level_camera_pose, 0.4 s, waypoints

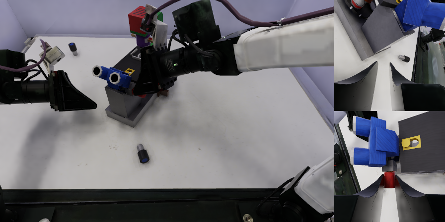R -59 339 362, -85 47 22, 43 40 81, 21. L -199 398 361, 94 19 28, 33 -66 -67, 23. Camera 483, 2 76 65, 100 -3 0
R485585341415547522543540581021 L450599340594519528533434433023

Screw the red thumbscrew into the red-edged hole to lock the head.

R484584339409540510535564568000 L450599340594519528533434433024
